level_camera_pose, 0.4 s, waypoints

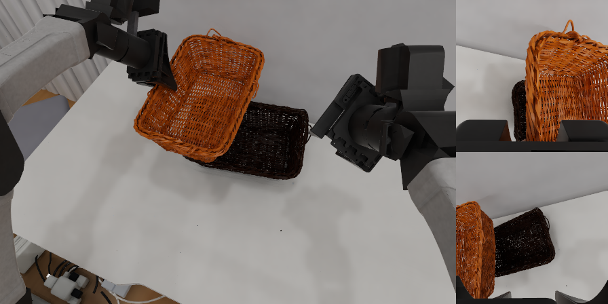R 162 477 310, -5 75 66, 81 42 -41, 56. L -126 569 512, 54 75 38, 84 -43 -33, 13. Camera 802, 0 85 52, 100 0 0
R540619328495575566581542459056 L468642378554575538584457467013

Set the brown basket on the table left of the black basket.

R540619325493575565582542461056 L455641383553574540584457468000
